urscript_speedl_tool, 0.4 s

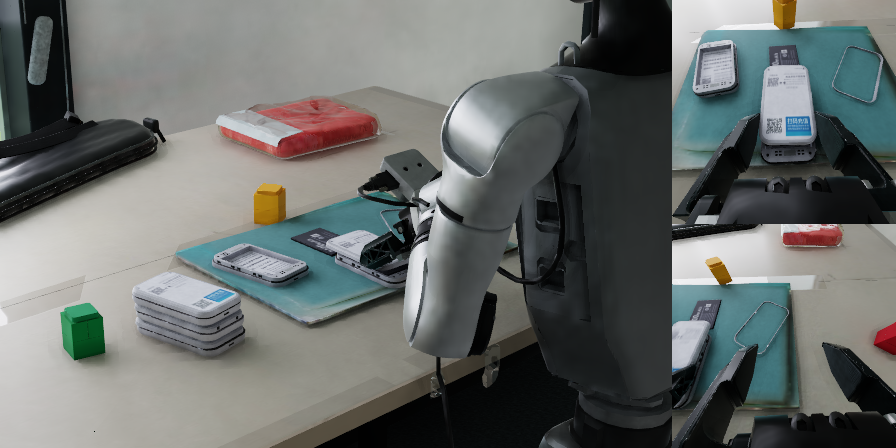R 171 488 1348, -54 56 62, 76 1 65, 72. L 59 520 1234, -51 59 63, 77 -1 64, 59. Camera 550, 0 37 93, 100 0 0

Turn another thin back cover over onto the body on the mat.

speedl(in_tool([0.000, 0.000, 0.000, -0.02, 0.00, -0.01]), a=5) # right
rq_move(30) # right
speedl(in_tool([-0.031, -0.006, -0.024, -0.01, 0.02, -0.06]), a=5) # left
rq_move(104) # left
